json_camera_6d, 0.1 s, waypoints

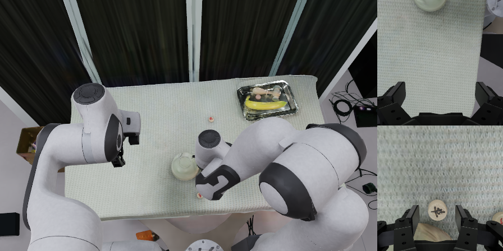R 70 190 1170, 2 45 89, -5 89 -45, 45. L -215 79 920, 2 46 89, 8 88 -46, 85. Camera 1164, -2 -45 -89
{"right": {"position": [0.070, 0.190, 1.170], "rotation": [0.999, 0.034, -0.037, -0.047, 0.890, -0.454], "gripper": 0.045}, "left": {"position": [-0.215, 0.079, 0.920], "rotation": [0.997, -0.080, 0.023, 0.082, 0.883, -0.461], "gripper": 0.085}}

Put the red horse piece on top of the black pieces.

{"right": {"position": [0.068, 0.187, 1.153], "rotation": [0.999, 0.035, -0.035, -0.047, 0.891, -0.452], "gripper": 0.045}, "left": {"position": [-0.215, 0.079, 0.920], "rotation": [0.997, -0.080, 0.023, 0.082, 0.883, -0.461], "gripper": 0.085}}
